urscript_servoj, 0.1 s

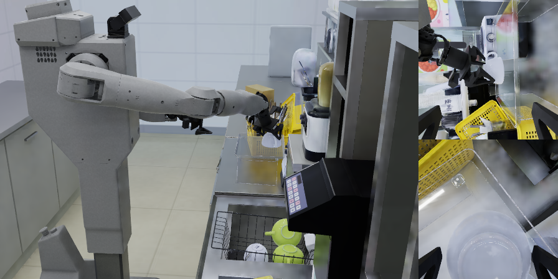R joints -76 11 95 43 -91 -48 -10, 701 337 190, 34 38 -86, 76 -66 1, 89. L joints -42 32 25 -123 -50 -25 6, 418 374 232, 89 -42 -14, -13 5 -99, 89. Torso joints -227. Base. Head 0 55. Camera 537 -1716 915, -6 94 -34, 100 6 0
servoj([-1.3343, 0.1936, 1.6660, 0.7574, -1.5805, -0.8337, -0.1741]) # right
rq_move(4) # right
servoj([-0.7283, 0.5668, 0.4312, -2.1404, -0.8813, -0.4440, 0.1050]) # left
rq_move(2) # left
set_torso([-0.227])
set_base([0.000, 0.000, 0.0000])
set_head([0.0000, 0.9572])

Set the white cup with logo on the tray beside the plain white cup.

servoj([-1.3344, 0.1910, 1.6608, 0.7711, -1.5808, -0.8350, -0.1913]) # right
rq_move(0) # right
rq_move(1) # left
